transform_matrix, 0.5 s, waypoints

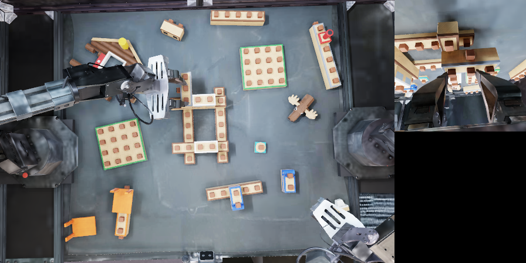R -178 -291 140, -1 -1 -100, -71 -70 1, 57. L 144 51 95, 2 -50 -86, 100 2 1, 45. Camera -8 15 856, 7 1 -100, -3 -100 -1
right matrix: 0.704 -0.710 -0.006 -0.178 -0.710 -0.704 -0.005 -0.291 -0.001 0.008 -1.000 0.140; gripper: 0.057
left matrix: -0.007 1.000 0.018 0.144 0.863 0.015 -0.504 0.051 -0.505 0.012 -0.863 0.095; gripper: 0.045

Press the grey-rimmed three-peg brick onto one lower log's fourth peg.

right matrix: 0.703 -0.711 -0.008 -0.178 -0.711 -0.703 -0.003 -0.291 -0.003 0.008 -1.000 0.140; gripper: 0.058
left matrix: -0.015 1.000 0.021 0.144 0.864 0.024 -0.503 0.051 -0.503 0.011 -0.864 0.095; gripper: 0.060
